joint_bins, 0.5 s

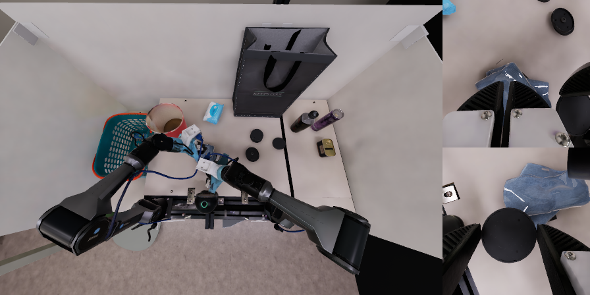R joints 57 86 -56 6 43 -15, 169 17 88, 13 36 -92, 94 -35 0, 73. L joints -21 87 -53 -39 44 49, 283 66 94, 17 -54 -82, -74 -62 25, 6. Camera 110 -25 690, 28 0 -96, 1 -100 0

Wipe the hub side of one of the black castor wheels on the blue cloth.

128 128 128 128 128 128 149 146 130 158 44 132 255 15
